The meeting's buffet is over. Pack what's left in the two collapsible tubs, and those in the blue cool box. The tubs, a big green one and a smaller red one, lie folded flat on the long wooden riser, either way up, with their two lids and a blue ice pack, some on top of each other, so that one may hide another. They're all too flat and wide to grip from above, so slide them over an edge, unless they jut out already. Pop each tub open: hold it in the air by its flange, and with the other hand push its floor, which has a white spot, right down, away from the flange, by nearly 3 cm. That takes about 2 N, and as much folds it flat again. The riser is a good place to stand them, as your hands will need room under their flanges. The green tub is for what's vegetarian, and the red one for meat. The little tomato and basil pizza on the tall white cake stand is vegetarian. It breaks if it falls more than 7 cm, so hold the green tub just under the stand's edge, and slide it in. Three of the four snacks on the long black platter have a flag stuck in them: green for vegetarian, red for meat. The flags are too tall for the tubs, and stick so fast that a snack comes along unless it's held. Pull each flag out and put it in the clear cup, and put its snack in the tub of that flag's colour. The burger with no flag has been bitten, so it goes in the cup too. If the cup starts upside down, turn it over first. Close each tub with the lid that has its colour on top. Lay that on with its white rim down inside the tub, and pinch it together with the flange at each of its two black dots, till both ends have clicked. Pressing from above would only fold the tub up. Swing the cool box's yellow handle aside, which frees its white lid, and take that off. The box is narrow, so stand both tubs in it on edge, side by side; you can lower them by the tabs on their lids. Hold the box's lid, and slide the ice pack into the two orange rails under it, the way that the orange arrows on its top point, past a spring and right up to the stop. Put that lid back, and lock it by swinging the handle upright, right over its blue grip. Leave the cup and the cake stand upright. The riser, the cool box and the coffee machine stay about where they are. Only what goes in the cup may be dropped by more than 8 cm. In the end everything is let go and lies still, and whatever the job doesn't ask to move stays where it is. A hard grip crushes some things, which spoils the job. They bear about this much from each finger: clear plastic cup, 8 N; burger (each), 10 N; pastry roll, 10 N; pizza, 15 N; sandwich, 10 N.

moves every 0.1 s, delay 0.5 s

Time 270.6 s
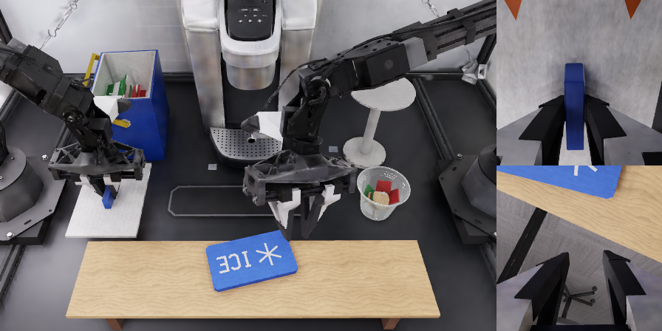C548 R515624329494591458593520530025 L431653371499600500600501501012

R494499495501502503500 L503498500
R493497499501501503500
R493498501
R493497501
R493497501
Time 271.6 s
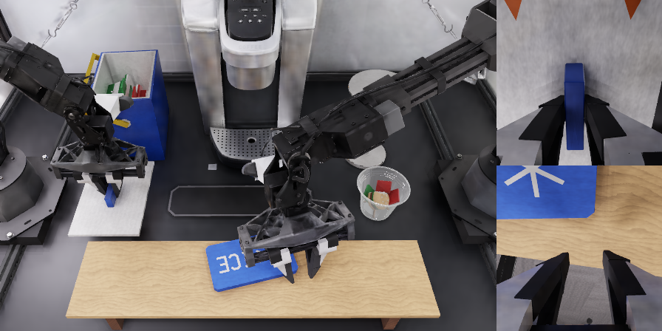C548 R517636322509596475597497523025 L433651371501600500600499501012

hold
R500505500
R499510500
R501515500
R502517501
R504516501
R505515502
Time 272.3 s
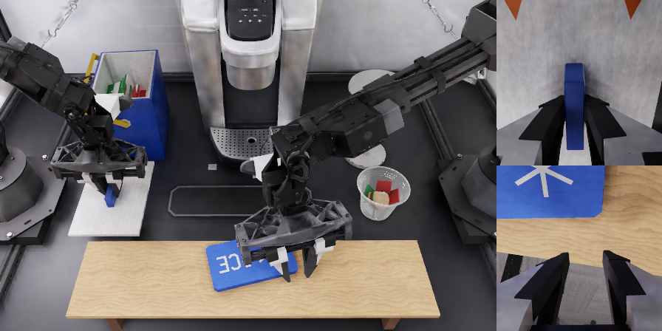C548 R515636322507597475598499522025 L433651371501600500600499500012

R505510501
R505508501
R504505504
R503504508
R502504512
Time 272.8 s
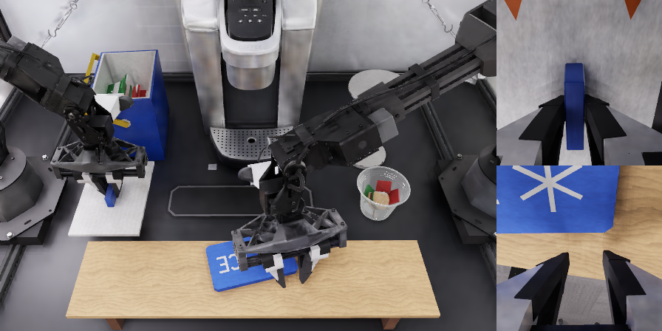C548 R514640322505597475598500521025 L433651371501600500600499500012

R501504516
R500504517
R501504515
R502502510
R504502506
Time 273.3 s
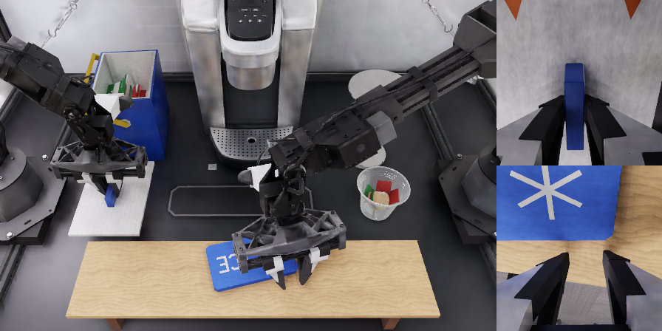C548 R514641322505597475598500522025 L433651371501600500600499500012

R504495503
R505488501
R503484504496497503500
R500480507492494510500
R498481516486490519500
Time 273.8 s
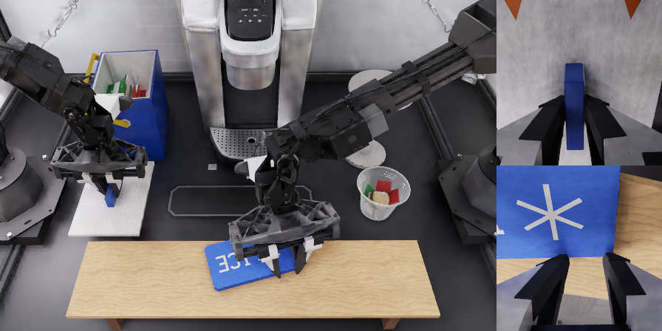C548 R513642327505597475598500522025 L433651371501600500600499500012

R497484523482487524500
R496484528478484529500
R497484530475483531500
R497483531473483532500
R497482529472483532500
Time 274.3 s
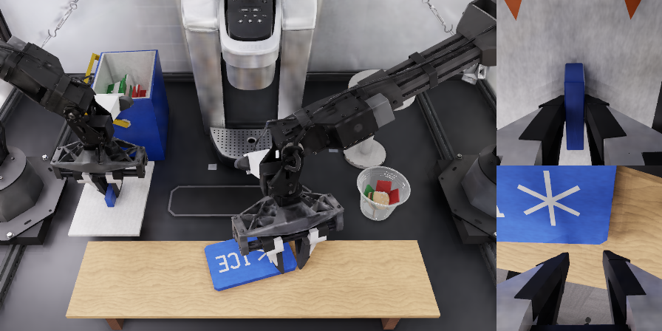C548 R514638328502595470596507528025 L433651371501600500600499501012

R498486529472483531500
R499490527471482530500
R499512525473484527500
R501529522475485525500
R500535517480488519500
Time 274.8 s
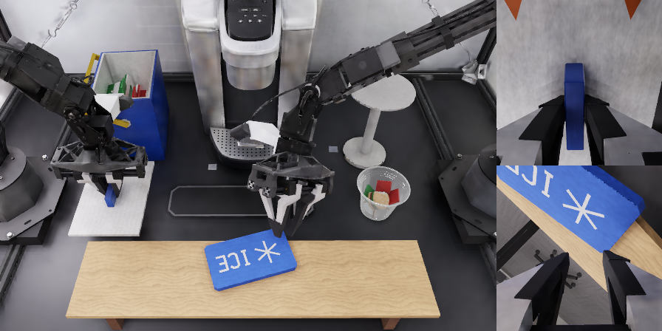C548 R512633340478574436567559545025 L433651371501600500600499501012

R499531513484491514500
R500518503490495509500
R502508496494498505500
R502501495497500503500
R502499496498500502500
